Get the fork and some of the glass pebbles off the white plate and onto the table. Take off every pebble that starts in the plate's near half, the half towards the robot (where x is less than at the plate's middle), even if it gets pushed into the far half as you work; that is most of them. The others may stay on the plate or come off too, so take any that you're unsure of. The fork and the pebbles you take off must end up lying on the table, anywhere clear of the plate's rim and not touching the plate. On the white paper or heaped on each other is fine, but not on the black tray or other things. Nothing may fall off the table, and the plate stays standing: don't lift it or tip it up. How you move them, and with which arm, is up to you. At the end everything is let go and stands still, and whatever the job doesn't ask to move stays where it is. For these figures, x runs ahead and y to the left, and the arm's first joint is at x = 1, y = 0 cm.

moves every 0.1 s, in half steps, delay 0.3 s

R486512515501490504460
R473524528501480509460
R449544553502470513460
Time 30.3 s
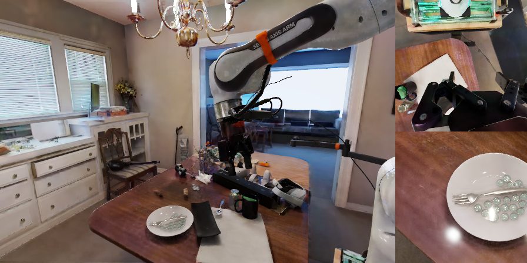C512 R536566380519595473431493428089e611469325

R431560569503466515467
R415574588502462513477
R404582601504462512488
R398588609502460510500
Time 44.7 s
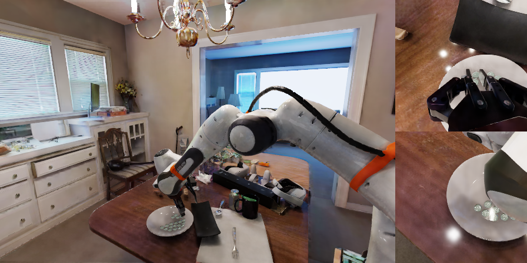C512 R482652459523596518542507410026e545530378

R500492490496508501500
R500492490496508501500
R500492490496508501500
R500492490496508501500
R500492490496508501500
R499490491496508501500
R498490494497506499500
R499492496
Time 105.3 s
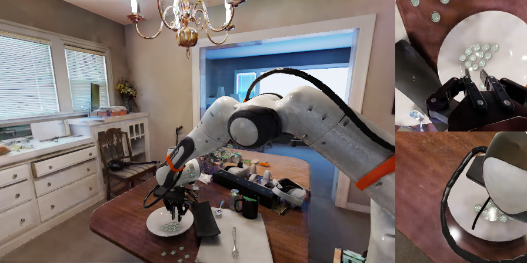C512 R477653445499600500406499535030e543521370

R502488513498492494500
R504490512498492494500
R505492511500492493500
R505494511500494493500
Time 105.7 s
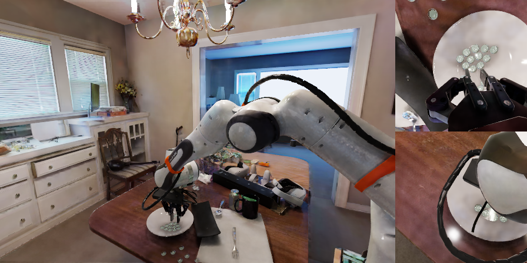C512 R475653445498600500406499534030e542523371

R505494511498494494500
R505494511498494494500
R505494511498494494500
R504492509498494494500
R502492510498494494500
R502494510499494496500
R502496510499494496500
R503498508499494496500
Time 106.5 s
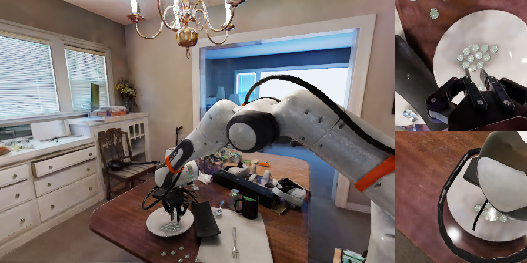C512 R476653446499600499406500533030e542524371

R503498508499494496500
R503496508501496497500
R503496508501496497500
R503496508
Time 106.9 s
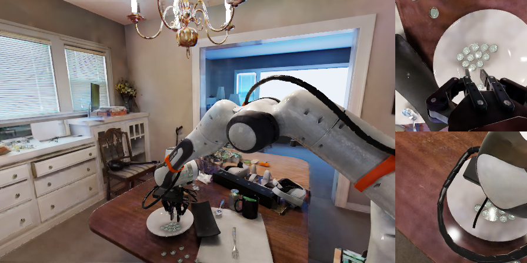C512 R476653446499600499405500532030e542524371

R503496508501496497500
R503496508501496497500
R502496506
R501496504
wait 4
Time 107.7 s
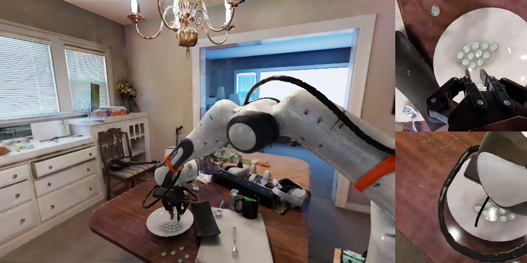C512 R476652447500600499405500531030e542524372

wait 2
R502510503
R502516503503500501500
R502520503
R501520504
R499516506
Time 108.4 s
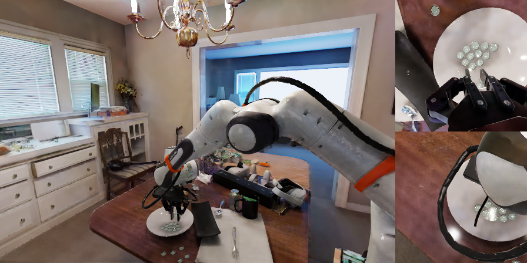C512 R476653447501600499405501531030e542525372

R495512506
R495506493
R494504480
R494502480
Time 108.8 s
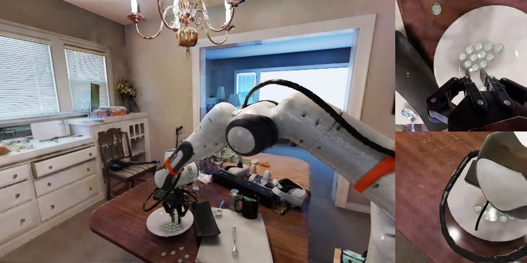C512 R477656446502600498405502531030e542526372

R495502482
R499502484
R501504487
R502508489
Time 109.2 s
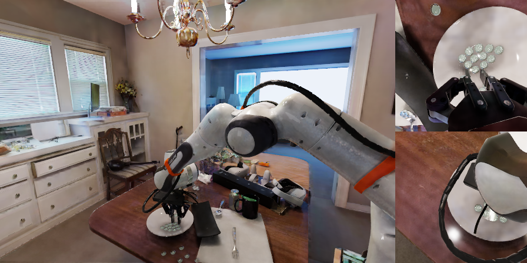C512 R476656445502600499405502530030e542526372

R504512488
R502512489
R502512489
R502512489
R502512489
R502512489
R504512488
R505512487
R505512487
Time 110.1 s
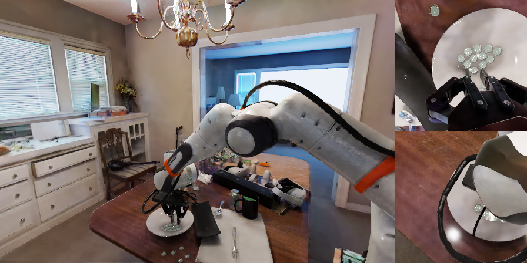C512 R476656445501600499405501530030e541526371

R505496487
R505480489
R505484482
R503488476
R502490479
R503494483
R505496487
R505498487
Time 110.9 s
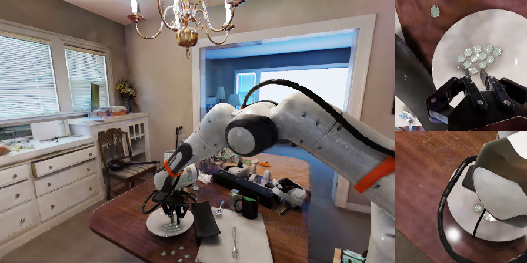C512 R475656445501600500404501530030e541526371

R505502487
R505504487
R505508487
R505512487
R505512487
R505512487
R505512487
R505512487
R505512487
R505512487
R505512487
R505512487
R505508489501502502470
R503502491501502502470
R505504489501504502473
R505504489500504500482
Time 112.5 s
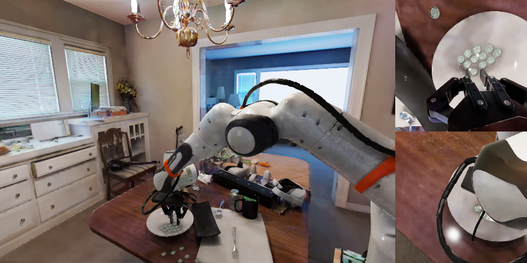C512 R475656445501600500404501529027e541526371

R506480488500506500482
R507456485500506500482
R523436445500514500490
R538418403500520500490
R555420362500524500490
R567430334501526502490
